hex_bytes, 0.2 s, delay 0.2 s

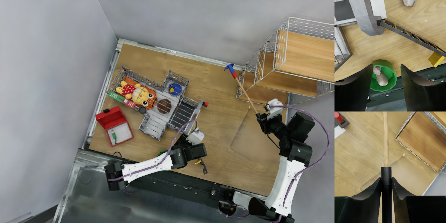R 432 843 135, -22 69 68, 90 -13 42, 18. L 85 980 3, 22 91 34, 81 3 -59, 50. Camera 1117, 0 98 19, 100 0 0

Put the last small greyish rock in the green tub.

800800800800800800FFF8E785E8757F37C880051E
